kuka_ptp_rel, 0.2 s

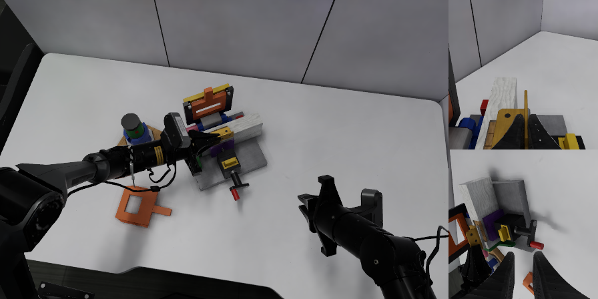R joints 16 70 -46 24 38 68, 285 -178 216, 48 39 -79, -77 -23 -59, 14. L joints -18 118 -57 53 -52 -25, 424 31 137, 51 -82 -28, -85 -53 0, 3. Camera 101 -46 870, 38 6 -92, 16 -99 0

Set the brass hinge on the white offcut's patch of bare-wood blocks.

R: GRIP(13.8)
L: PTP_REL {A1 0.44, A2 1.11, A3 -0.50, A4 0.15, A5 -0.55, A6 0.41}
L: GRIP(0.0)
